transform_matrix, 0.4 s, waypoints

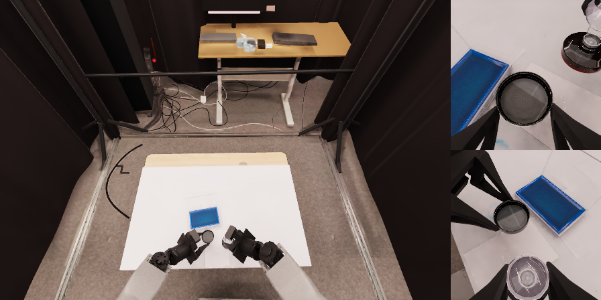R 368 61 121, 36 67 -64, 88 -48 0, 33. L 378 164 72, 52 -66 -54, -79 -62 0, 49. Base. Camera 161 60 1037, 57 2 -82, 2 -100 -1
right matrix: 0.311 0.879 0.363 0.368 0.564 -0.477 0.674 0.061 0.765 -0.005 -0.644 0.121; gripper: 0.033
left matrix: 0.332 -0.788 0.518 0.378 -0.426 -0.616 -0.663 0.164 0.842 0.000 -0.540 0.072; gripper: 0.049
base: 0.000 0.000 0.000

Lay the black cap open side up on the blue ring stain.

right matrix: 0.336 0.860 0.384 0.368 0.551 -0.511 0.660 0.097 0.764 -0.010 -0.646 0.104; gripper: 0.000
left matrix: 0.359 -0.741 0.568 0.377 -0.393 -0.672 -0.628 0.207 0.847 0.002 -0.532 0.064; gripper: 0.045
